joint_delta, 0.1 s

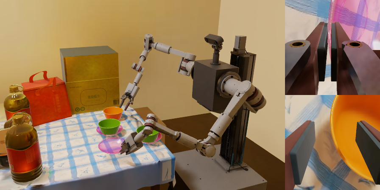R joints 17 41 -25 -109 69 52 26, 599 -337 108, 53 15 -83, 61 -75 26, 39. L joints -133 -81 106 -79 -55 89 -43, 756 214 81, 24 -67 -70, 22 -67 71, 3. Torso joints 387. Base. Camera 1088 1510 905, -31 -89 -34, -94 33 0

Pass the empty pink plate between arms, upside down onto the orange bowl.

R500500500500500500500501 L497500513494509488516497 B500500500
